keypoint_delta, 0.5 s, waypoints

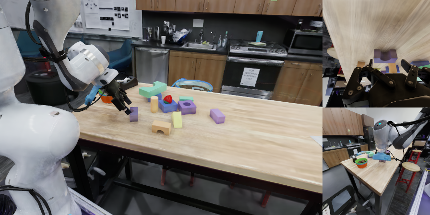R -136 430 741, 57 82 7, -12 0 99, 89. Camera 478, 1 49 87, 100 -2 0

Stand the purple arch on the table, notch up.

R518532501497500503500500494
